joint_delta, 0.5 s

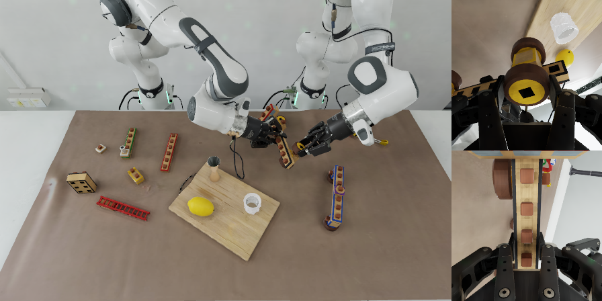R joints 13 19 30 -111 77 143 147, 465 155 173, -6 86 -50, -18 48 86, 32. L joints -23 -3 14 -124 -50 120 -50, 537 206 211, 6 -69 -72, 93 -23 29, 52. Camera 1043 -50 897, -59 1 -81, 1 100 1

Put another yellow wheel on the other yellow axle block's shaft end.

R500500500500500501500468 L498505497500496506503460
